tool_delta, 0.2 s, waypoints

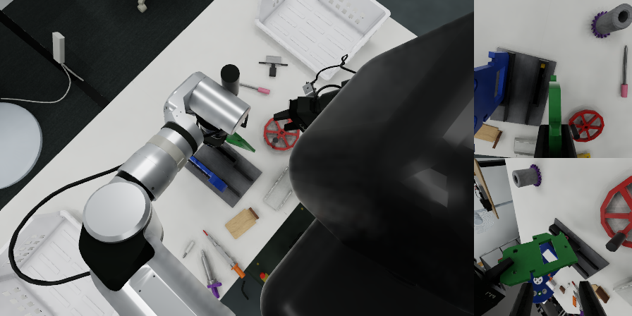R 129 743 246, -78 62 -2, 60 75 -28, 51. L -45 726 225, -2 99 10, 43 -8 90, 10. Camera 932, 0 98 19, 100 0 0

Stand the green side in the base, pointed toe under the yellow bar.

R500500500500500500501 L516487497505509522490
